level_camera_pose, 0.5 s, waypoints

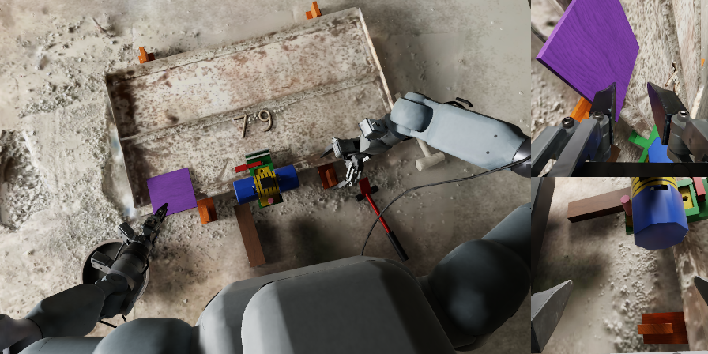R 171 1132 196, -57 75 -34, -25 23 94, 101. L -295 1203 103, 28 57 77, 24 -82 52, 27. Camera 1331, 0 99 16, 100 0 0
R543783299443575466475523594101 L426801276528557577524418552027

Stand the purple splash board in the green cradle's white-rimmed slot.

R543783299442574466474523594101 L427807263517533593489407535026
